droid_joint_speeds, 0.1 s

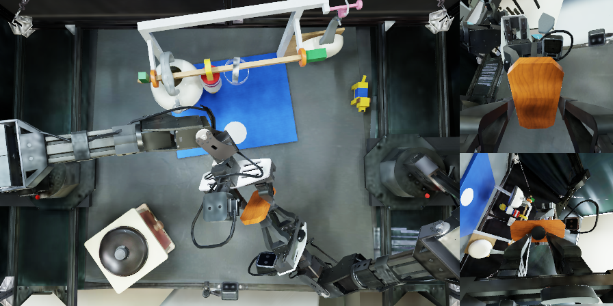R joints 43 21 30 -93 99 18, -79 -79 214, 74 65 15, -46 34 82, 30. L joints 10 16 -4 -55 61 120, -64 -63 218, -66 -46 -60, -18 86 -47, 51. Camera 3 -10 870, 6 1 -100, 0 -100 -1

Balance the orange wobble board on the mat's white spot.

[0.00, -0.03, 0.00, 0.01, -0.03, -0.07, 0.12, 0.00, 0.01, 0.00, -0.02, -0.02, 0.01, 0.36]
